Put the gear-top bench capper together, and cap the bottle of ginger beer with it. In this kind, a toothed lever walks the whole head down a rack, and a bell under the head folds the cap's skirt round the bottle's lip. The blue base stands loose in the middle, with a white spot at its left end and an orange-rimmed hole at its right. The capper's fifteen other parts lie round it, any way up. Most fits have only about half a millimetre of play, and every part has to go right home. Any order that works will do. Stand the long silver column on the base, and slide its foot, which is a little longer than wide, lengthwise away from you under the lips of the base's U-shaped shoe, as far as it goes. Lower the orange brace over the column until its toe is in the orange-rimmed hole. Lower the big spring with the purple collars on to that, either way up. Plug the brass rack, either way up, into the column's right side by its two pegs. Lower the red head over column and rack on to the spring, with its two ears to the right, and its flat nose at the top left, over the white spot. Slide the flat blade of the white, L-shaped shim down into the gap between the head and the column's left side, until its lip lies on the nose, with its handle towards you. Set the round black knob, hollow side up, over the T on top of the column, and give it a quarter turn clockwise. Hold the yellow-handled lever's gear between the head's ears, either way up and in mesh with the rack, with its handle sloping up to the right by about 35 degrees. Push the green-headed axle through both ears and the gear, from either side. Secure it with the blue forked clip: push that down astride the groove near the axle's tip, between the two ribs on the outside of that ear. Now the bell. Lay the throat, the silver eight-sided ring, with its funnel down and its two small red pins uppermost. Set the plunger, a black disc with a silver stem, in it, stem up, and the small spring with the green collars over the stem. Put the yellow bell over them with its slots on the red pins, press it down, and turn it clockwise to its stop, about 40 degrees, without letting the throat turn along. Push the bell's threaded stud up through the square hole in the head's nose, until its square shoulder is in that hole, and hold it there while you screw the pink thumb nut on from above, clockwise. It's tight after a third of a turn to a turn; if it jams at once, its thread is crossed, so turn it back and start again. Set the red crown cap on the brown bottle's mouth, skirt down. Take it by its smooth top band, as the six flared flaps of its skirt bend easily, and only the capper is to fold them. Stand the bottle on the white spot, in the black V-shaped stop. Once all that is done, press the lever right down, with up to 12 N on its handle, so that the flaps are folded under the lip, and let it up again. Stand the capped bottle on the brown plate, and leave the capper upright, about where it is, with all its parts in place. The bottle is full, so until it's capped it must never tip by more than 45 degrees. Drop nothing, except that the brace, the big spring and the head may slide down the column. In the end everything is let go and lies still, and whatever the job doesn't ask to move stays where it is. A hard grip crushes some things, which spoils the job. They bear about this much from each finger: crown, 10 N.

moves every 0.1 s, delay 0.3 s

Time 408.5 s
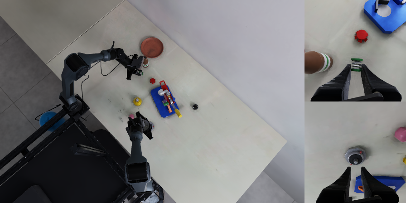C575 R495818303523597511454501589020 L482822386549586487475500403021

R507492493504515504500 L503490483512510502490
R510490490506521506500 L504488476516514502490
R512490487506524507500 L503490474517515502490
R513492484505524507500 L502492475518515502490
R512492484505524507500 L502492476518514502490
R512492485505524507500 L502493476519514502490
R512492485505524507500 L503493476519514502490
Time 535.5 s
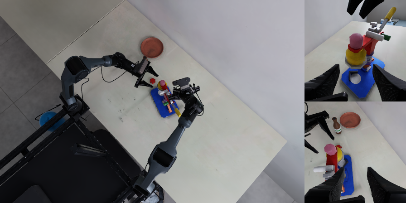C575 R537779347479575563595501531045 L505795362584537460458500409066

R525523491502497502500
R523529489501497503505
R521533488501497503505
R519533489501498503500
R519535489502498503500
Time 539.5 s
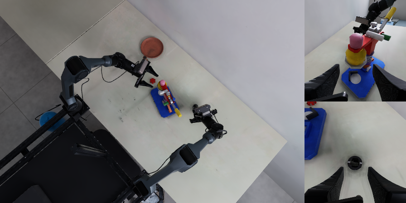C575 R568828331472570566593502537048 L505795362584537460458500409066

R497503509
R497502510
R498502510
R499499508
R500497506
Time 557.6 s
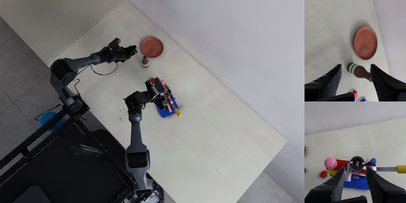C575 R518778340561570538550502414042 L471806409546578542575441528057

L508516477478488499500
L510514475477489499500
L512513473477490499500
L515512472477491499500
L517511471476491500500
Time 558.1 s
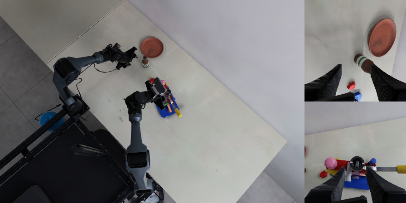C575 R518778340561570538550502414042 L472812401541588526566452558057

L520509470476491500500
L522508469476492499500
L526507468475493499500
L528506470477494498500
L522504478483496499500
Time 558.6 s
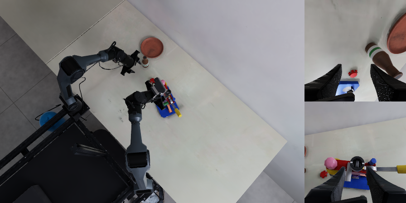C575 R518778340561570538550502414042 L478816391540592503556473578057

L521504484487498499500
L520504490491500499500
L520505492492500499500
L517504493493500500500
L515504493494500500500
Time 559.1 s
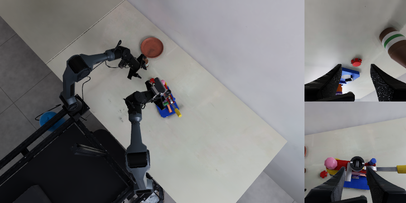C575 R518778340561570538550502414042 L487818383543589485549491587057

L513503493495501500500
L511503493495501500500
L511503493495501500500
L511503494495500500500
L509503494496500500500
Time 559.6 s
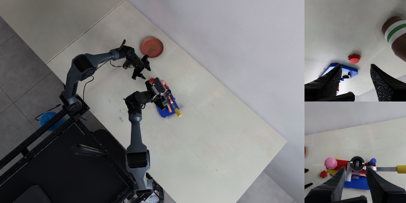C575 R518778340561570538550502414042 L492819382544588480548495587057

L506502494497501500500
L504501494
L503501495
L503501495
L503501495
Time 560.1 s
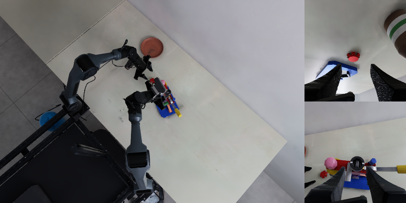C575 R518778340561570538550502414042 L495820382545587478548498588057

L502501496
L501501498
hold
hold
hold
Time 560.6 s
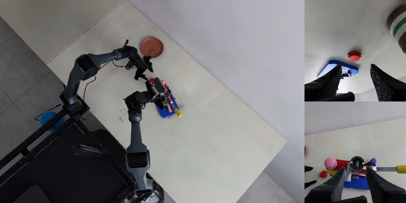C575 R518778340561570538550502414042 L496820381544586476549499587057

hold
L503506498500500500488
L507512496500500500488
L509516494500500500491
L510516495
L509513498
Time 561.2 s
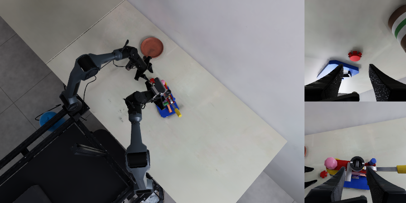C575 R518778340561570538550502414042 L496821380544586475549500587048

L506507501
L506505502
L506505502
L506506502
L505507502
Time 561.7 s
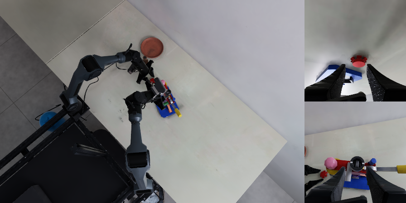C575 R518778340561570538550502414042 L499827377543586473549502587042

L506507502
L505506502
L504504502
L503501503
L502500504
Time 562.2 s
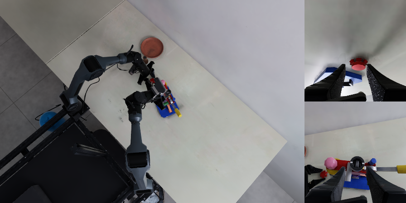C575 R518778340561570538550502414042 L500830376543586473549502587042

L502500504
L502500504
L502500503
L501500502
hold
hold
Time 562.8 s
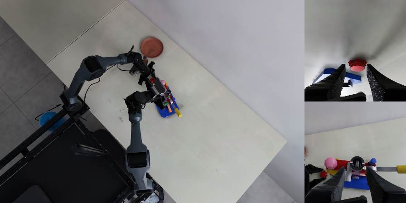C575 R518778340561570538550502414042 L501830376544586474549501587042

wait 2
L500500500500500500495
L500500500500500500495
L500500500500500500495
L500500500500500500495
L500500500500500500495
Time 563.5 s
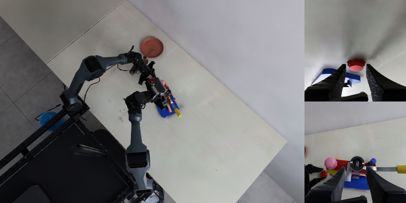C575 R518778340561570538550502414042 L501830377544586475549500587039

L500500500500500500495
L500500500500500500495
L500500500500500500495
hold
hold
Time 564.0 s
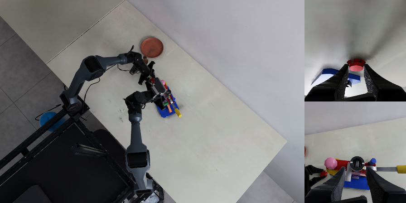C575 R518778340561570538550502414042 L501830377544586475549500587030

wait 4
L499495499
L499491499
L498479500
L498466502
L498470501
L498480501
L497492500
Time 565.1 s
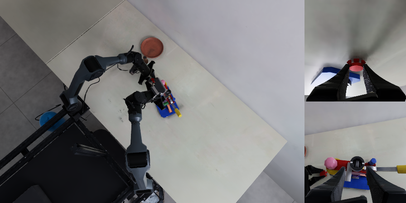C575 R518778340561570538550502414042 L501828377544586475549500587028

L496496500
L496496500
L496496500
L497496500
L498497500
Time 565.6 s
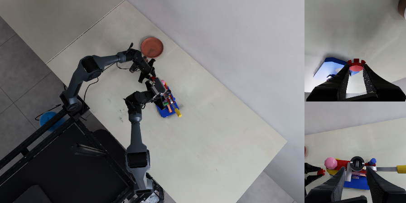C575 R518778340561570538550502414042 L502822377545586476549499587028

hold
hold
hold
hold
L496481509500496500500
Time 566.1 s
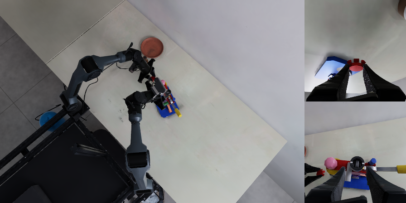C575 R518778340561570538550502414042 L501821377544586475549500587028

L492462518500493500500
L489448528500489500500
L487444535500487499500
L483451541500485499500
L480458545500483500500
L481478542500484500500
L485494536500487500500
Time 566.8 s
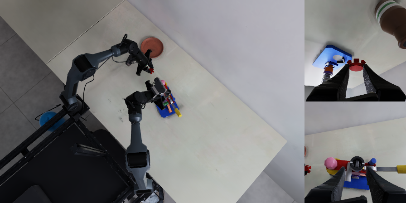C575 R518778340561570538550502414042 L498805385547586481539500592028

L489504528500490500500
L492506523500492500500
L494507520500493500500
L497507516500494499500
L500509512500496499500
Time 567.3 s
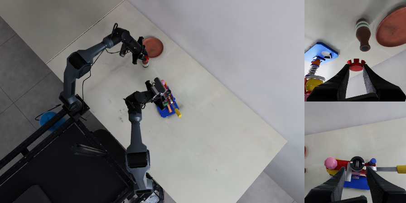C575 R518778340561570538550502414042 L491797399550586489521500598028

L501512508
L502514505
L502515504
L502516503
L502515503
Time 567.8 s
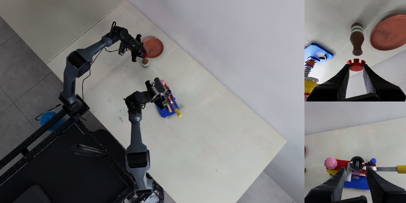C575 R518778340561570538550502414042 L489798404550586492516500599028

L502512503
L502509503
L502507502
L502507502
L502507502
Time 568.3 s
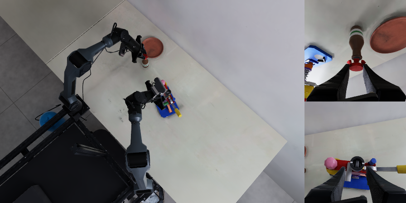C575 R518778340561570538550502414042 L489801404550586492516500599028

L502507502
L501506502
L500503501
L500501501
hold
hold
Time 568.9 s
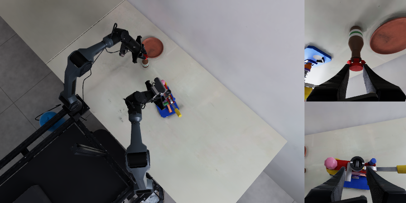C575 R518778340561570538550502414042 L490803404551586492515500599028

L500500499
hold
L500502499
L500505499
L500506499
L500507499
L500507499
L500508499
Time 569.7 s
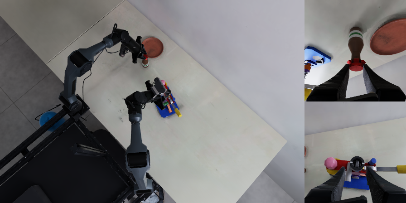C575 R518778340561570538550502414042 L489804404551586492515500599028

L500505499
L500503500
hold
hold
hold
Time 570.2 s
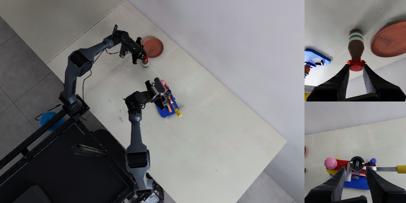C575 R518778340561570538550502414042 L489807404551586492515500599028

hold
L500500500500500500510
L500500500500500500510
L500500500500500500505
hold
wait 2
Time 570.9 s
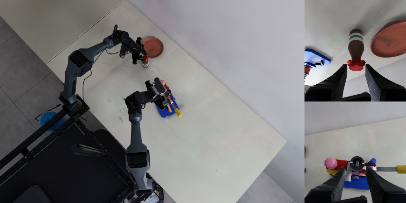C575 R518778340561570538550502414042 L489807404551586492515501599037

L495492500
L490483501
L485476501
L483471500
L487478499
L492487499
L496493499
L498494500
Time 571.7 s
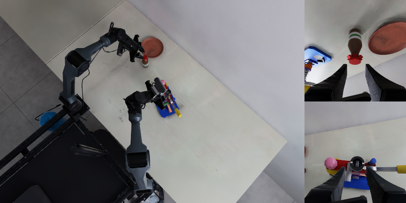C575 R518778340561570538550502414042 L486801405552585492514500599037

L498494500
L498494500
L499496500
L500498500
hold
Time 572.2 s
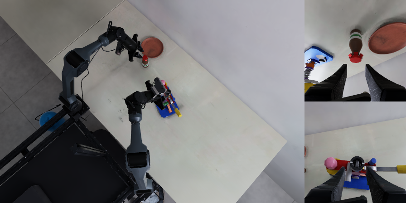C575 R518778340561570538550502414042 L485799405551586492515500599037

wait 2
L499509500499500494509
L498517501498501487509
L498523501498501483513
L499524503498500482509
L500522503499500482513
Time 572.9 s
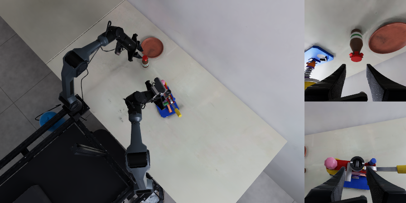C575 R518778340561570538550502414042 L484799405553584491515501599043

L500522503499500482510
L500524502498500484508
L499524502498500486500
L499520501498499489500
L499517500498500491500
